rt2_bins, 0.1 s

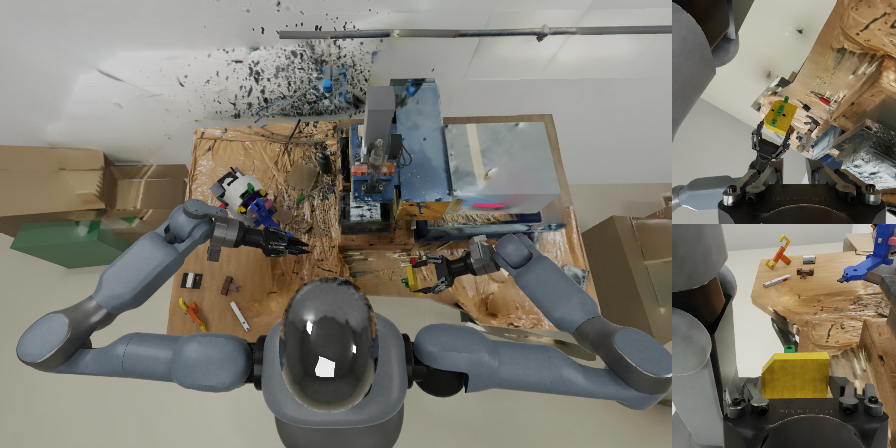R 231 -233 164, -10 79 -60, 99 6 -9, 70. L 290 76 307, -7 -89 -46, 87 17 -46, 24. Camera -16 -15 1283, 36 1 -93, -1 -100 -1

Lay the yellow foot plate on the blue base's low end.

0 128 132 130 132 130 126 123 126 124 127 128 127 126 191
